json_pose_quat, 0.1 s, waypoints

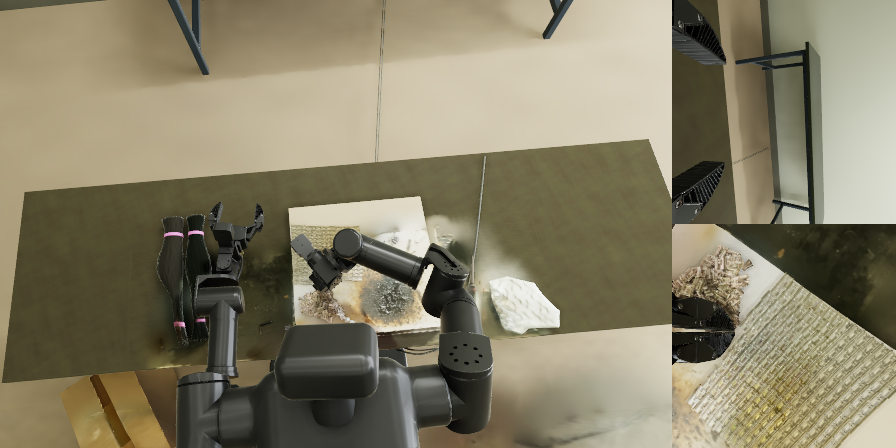R 313 0 47, 0 1 -100, 56 -83 -1, 0. L 585 236 138, 95 -14 -28, -15 -99 -2, 105. Camera 54 -21 1411, 32 -2 -95, -11 -99 -2
{"right": {"position": [0.313, 0.000, 0.047], "rotation": [0.004, -0.956, -0.292, 0.001], "gripper": 0.000}, "left": {"position": [0.585, 0.236, 0.138], "rotation": [0.038, 0.796, -0.065, 0.600], "gripper": 0.105}}

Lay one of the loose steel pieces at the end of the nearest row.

{"right": {"position": [0.314, -0.003, 0.040], "rotation": [0.004, -0.958, -0.287, -0.001]}}
